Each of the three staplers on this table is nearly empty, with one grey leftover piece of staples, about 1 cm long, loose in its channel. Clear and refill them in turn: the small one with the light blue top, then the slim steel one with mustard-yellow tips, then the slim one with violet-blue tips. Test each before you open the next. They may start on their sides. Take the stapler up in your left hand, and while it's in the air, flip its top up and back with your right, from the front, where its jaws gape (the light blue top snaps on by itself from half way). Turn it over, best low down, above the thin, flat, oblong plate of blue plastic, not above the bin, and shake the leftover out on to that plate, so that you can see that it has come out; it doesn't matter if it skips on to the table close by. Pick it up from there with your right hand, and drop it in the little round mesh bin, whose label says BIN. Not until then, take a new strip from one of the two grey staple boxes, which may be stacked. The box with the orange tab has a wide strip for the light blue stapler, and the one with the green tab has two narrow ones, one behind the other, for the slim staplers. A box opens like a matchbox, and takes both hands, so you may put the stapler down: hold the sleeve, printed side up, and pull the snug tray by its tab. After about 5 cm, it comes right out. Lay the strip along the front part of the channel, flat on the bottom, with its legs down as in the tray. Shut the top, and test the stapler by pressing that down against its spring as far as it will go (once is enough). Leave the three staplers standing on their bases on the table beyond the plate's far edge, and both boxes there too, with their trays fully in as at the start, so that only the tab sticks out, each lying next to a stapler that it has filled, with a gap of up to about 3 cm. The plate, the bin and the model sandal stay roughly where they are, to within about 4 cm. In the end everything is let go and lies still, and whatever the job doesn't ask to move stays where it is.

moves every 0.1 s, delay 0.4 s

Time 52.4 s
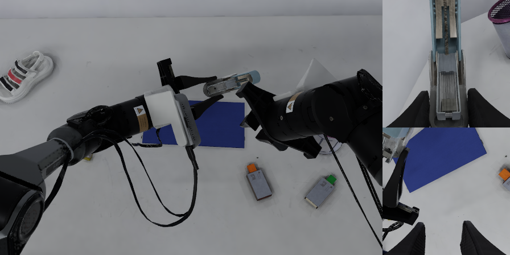C563 R524669339466589531575546452025 L512682368589516542528551419027

R495493510517483487500 L497493506531501510490
R494497511518482487500 L497488507545502514490
R494501512519482487500 L496487508549502515490
R494508511519482487500 L496487508550502515490
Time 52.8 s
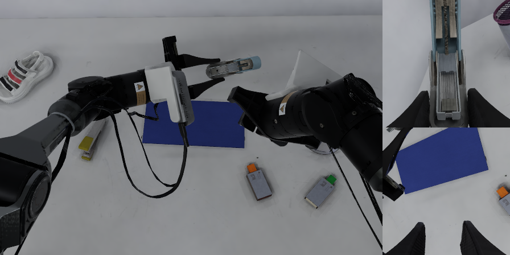C563 R524667340471588536585541469025 L514681374593517532519553417027

R494512510518482487500 L496487508550502515490
R493514509517482487500 L496487508550502515490
R492514509517481487500 L496487508549502515490
R492514508517481487500 L496488508549501516490
